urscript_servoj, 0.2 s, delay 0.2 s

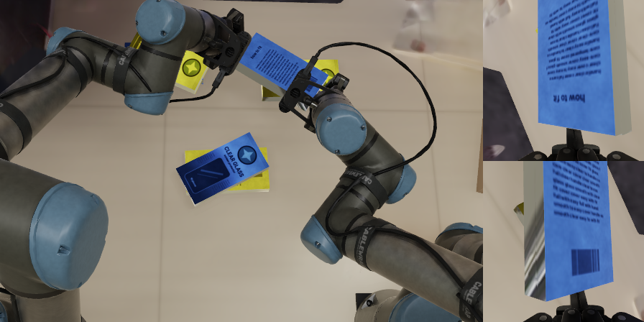R joints -39 -82 -139 -32 62 -14, 459 -239 139, 55 -8 -83, 71 -47 52, 0. L joints -110 -115 -103 -24 70 102, 572 -66 144, 28 -49 -83, -71 47 -52, 0. Camera 1 -1 1236, 28 -6 -96, -1 -100 6
servoj([-0.6884, -1.4257, -2.4232, -0.5548, 1.0783, -0.2482]) # right
rq_move(254) # right
servoj([-1.9237, -1.9988, -1.8000, -0.4169, 1.2224, 1.7744]) # left
rq_move(254) # left

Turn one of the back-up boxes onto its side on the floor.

servoj([-0.5831, -1.3318, -2.2087, -1.0061, 1.2055, 0.1675]) # right
servoj([-1.8834, -1.9415, -1.5671, -1.0119, 1.1890, 2.0824]) # left
rq_move(255) # left
